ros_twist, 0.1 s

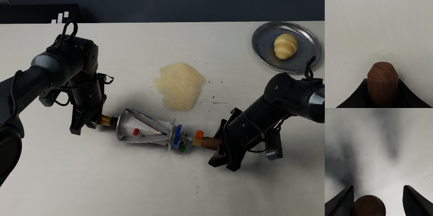R 293 -106 28, -16 46 -87, -92 24 30, 52. L 382 187 33, -10 5 -99, 96 -25 -11, 27. Camera 66 22 640, 49 -1 -87, -1 -100 0

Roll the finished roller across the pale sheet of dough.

right_twist: {linear: {x: 0.004, y: 0.001, z: 0.003}, angular: {x: 0.00, y: 0.00, z: 0.00}}
right_gripper: {position: 0.052}
left_twist: {linear: {x: 0.000, y: 0.000, z: 0.000}, angular: {x: 0.00, y: 0.00, z: 0.00}}
left_gripper: {position: 0.000}
